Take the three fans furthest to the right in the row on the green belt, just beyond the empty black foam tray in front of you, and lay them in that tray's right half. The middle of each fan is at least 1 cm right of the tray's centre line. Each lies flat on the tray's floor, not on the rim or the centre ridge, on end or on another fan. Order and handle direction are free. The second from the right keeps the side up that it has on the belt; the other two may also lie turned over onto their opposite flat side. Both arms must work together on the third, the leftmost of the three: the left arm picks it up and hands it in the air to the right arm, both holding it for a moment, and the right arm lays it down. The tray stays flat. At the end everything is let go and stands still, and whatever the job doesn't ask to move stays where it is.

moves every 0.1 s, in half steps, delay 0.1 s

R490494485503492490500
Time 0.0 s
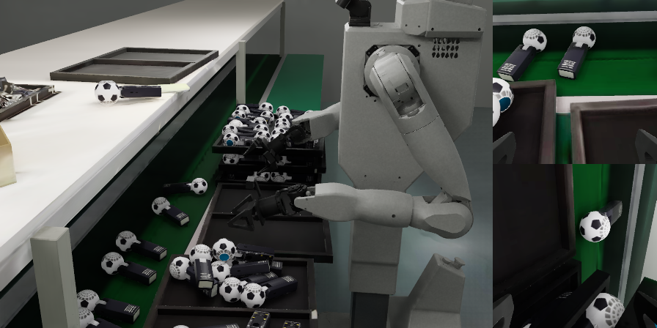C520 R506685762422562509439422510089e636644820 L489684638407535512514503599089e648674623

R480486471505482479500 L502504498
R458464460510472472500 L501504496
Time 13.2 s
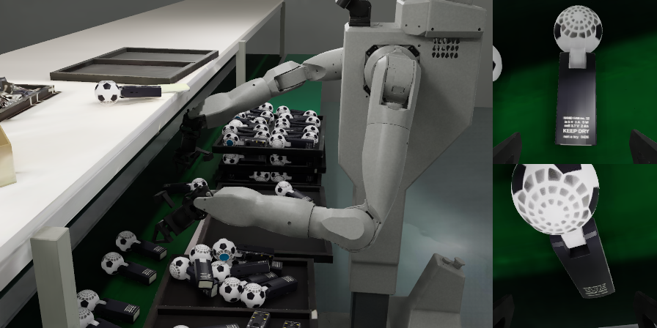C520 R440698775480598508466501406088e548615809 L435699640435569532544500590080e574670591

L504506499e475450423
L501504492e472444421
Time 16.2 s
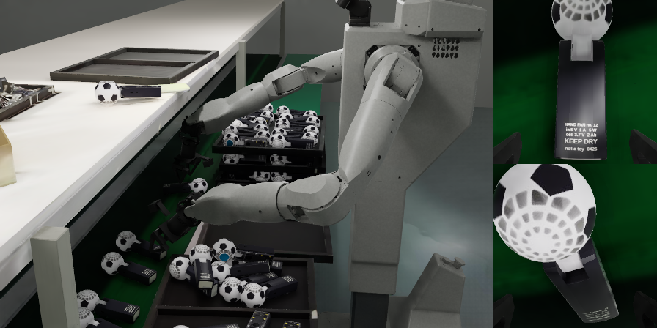C520 R441707774485599506463500407088e547619805 L432709641440575530544500590080e551641565

R505552495499504492500 L480538517497502492500
R502524498499502496460 L489518510499502496460
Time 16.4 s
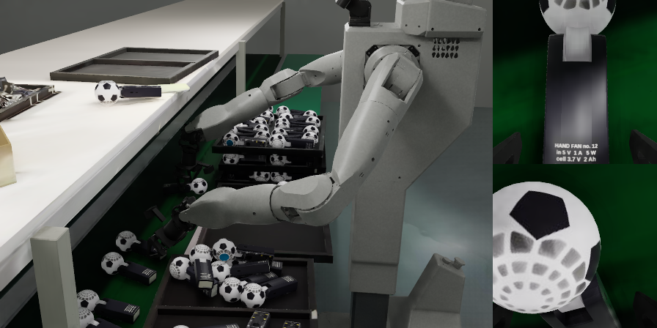C520 R443714773489599505461501408088e545622802 L430715644443577529545499589080e548643570

R500506500500500498460 L492504499498500498460
R498498502500500500460 L495498497498500500460
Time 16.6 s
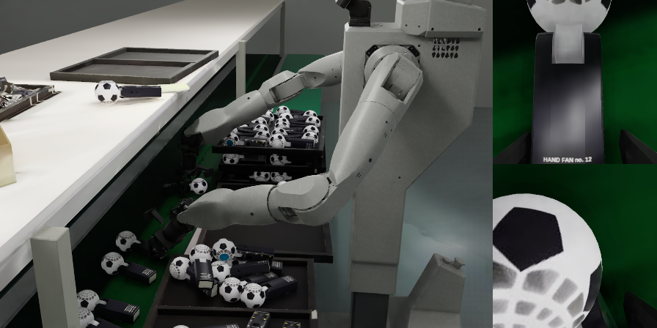C520 R443716773490599506461501408064e545623800 L429717645444578529546499589055e547644571

R500500500500500500460 L498498500500500500460
R500498502500500500460 L498498500500500500460
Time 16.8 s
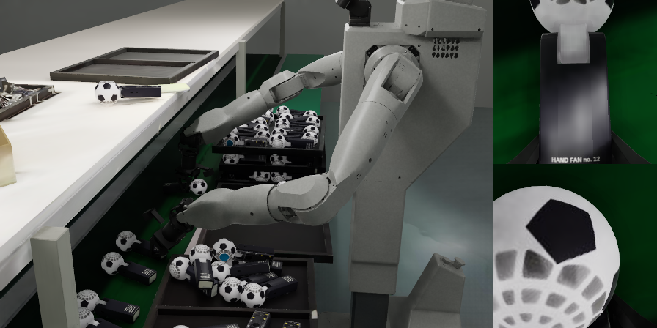C520 R443716773491599505461501408050e545623800 L429717644445578529546499589044e547644571

R500498502500500500460 L500498500500500500460
R501500504500500500460
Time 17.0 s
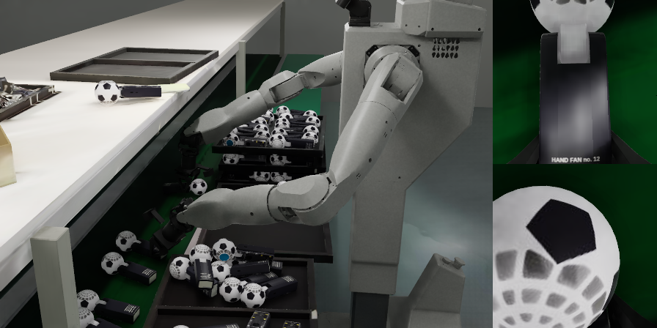C520 R443716773491599505461501408050e545623800 L429717644445578529546499589044e547644571

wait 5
R503468495500514500490 L504476499503500506490
R507436491500526500490 L510452501506500511490
